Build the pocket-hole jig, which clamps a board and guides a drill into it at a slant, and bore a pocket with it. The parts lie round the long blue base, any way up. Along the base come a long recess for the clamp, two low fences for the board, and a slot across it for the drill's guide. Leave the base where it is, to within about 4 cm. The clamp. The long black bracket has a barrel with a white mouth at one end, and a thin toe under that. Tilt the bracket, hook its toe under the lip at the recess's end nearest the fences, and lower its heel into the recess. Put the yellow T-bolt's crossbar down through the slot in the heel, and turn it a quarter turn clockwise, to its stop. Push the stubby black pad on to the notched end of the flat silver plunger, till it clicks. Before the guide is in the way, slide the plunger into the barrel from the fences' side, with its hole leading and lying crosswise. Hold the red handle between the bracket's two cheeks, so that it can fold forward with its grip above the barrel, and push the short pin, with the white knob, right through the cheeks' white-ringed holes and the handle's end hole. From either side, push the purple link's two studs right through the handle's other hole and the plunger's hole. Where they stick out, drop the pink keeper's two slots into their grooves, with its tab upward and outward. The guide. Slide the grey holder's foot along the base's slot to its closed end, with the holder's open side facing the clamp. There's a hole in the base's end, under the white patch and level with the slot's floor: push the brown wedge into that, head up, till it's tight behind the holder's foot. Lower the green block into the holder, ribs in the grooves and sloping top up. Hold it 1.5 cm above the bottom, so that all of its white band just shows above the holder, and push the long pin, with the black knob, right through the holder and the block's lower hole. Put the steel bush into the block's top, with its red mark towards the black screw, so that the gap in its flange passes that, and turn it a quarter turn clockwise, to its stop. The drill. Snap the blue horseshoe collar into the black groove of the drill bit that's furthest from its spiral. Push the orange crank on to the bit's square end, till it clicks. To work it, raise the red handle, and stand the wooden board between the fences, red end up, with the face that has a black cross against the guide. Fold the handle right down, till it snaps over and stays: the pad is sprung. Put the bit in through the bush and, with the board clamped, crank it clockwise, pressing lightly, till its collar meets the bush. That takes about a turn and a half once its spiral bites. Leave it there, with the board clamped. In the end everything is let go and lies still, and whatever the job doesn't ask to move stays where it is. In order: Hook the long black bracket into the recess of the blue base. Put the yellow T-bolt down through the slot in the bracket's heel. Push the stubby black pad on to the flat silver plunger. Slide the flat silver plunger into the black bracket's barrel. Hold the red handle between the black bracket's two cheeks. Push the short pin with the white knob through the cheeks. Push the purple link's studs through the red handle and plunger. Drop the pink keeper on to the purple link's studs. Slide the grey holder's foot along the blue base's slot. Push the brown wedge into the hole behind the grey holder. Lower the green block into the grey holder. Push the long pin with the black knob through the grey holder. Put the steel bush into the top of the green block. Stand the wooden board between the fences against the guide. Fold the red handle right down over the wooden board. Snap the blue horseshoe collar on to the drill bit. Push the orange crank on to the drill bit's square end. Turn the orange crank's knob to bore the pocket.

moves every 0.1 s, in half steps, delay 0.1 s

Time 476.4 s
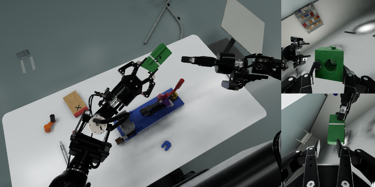C564 R537638356401507515515580558040e647610312 L508634348566479572428455553049e451631241

R553534524498502471500 L490510485496510526490
R548528521498502476500 L489506487497508524490
R548528521498502476500 L488506488498508522490
R554538523498502471500 L491510483498510527490
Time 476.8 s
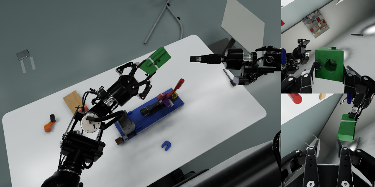C564 R547645359404525515529577556040e650605310 L507636345573491567440446558049e448626241

R551532523501504475500 L488508488497506524490
R549532520500504477500 L489508487497508524490
R556540519497504473500 L490510485496510526490
R555536521498506476500 L487508490497508524490
